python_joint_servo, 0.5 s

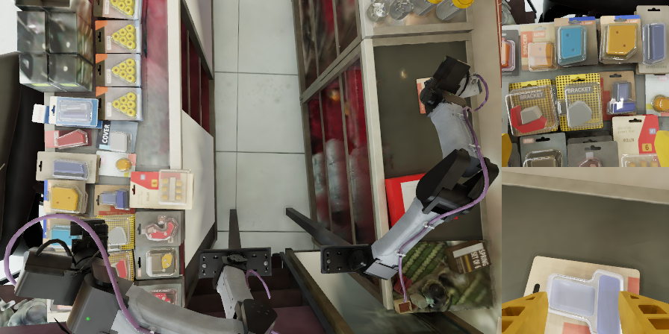R joints -21 142 103 -19 34 45, 497 -468 54, 21 -68 -71, -96 -26 -4, 44. L joints 68 80 83 -64 -8 -17, 106 497 303, 5 49 -87, 100 -7 2, 92. Camera 273 188 974, 1 -6 -100, -1 -100 6
right.servo_j([-0.364, 2.480, 1.795, -0.328, 0.594, 0.784])
right.gripper.move(0.044)
left.servo_j([1.179, 1.405, 1.449, -1.110, -0.135, -0.290])
left.gripper.move(0.092)

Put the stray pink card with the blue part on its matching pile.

right.gripper.move(0.093)
left.gripper.move(0.093)
